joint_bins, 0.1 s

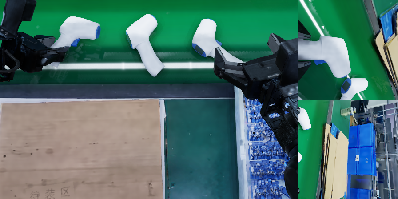R joints 10 -18 1 -129 -22 42 2, 496 -194 185, 91 29 -29, 29 -96 -7, 107. L joints -25 27 -22 -84 16 53 -33, 561 195 36, 49 -48 -73, -59 -79 13, 40. Camera 145 -5 841, 33 -2 -94, -1 -100 1

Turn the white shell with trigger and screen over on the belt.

128 125 129 130 123 121 132 255 128 127 134 127 135 135 123 52
